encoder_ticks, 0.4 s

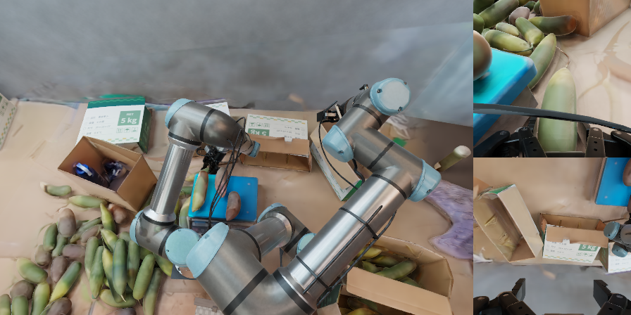R joints 45 -127 111 -96 -69 -42, 377 -267 629, 50 1 -86, -2 100 0, 88. L joints 67 -36 98 -107 -74 35, 471 241 28, -51 52 -69, 83 50 -23, 57. Camera -160 30 1272, 51 3 -86, 4 -100 -1
2561,602,3306,959,1261,1573,88,2812,1634,3158,832,1211,2447,57

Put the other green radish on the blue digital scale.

2561,602,3306,959,1261,1573,88,2811,1634,3159,831,1212,2448,10
